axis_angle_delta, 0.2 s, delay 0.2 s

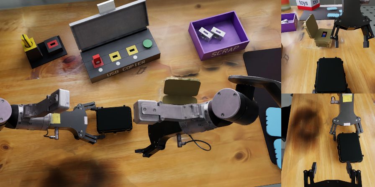R 298 5 78, 0 72 -70, 100 0 0, 70. L 351 115 16, 4 -84 -54, -100 -4 0, 70. Camera 125 14 812, 36 -2 -93, -5 -100 0

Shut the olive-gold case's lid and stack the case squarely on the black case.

right position: -0.2 -6.2 0.1; rotation: 0.87 -0.02 -0.49 4.3; gripper: 7.0
left position: 0.3 2.9 3.4; rotation: 0.82 -0.04 -0.57 1.2; gripper: 6.0
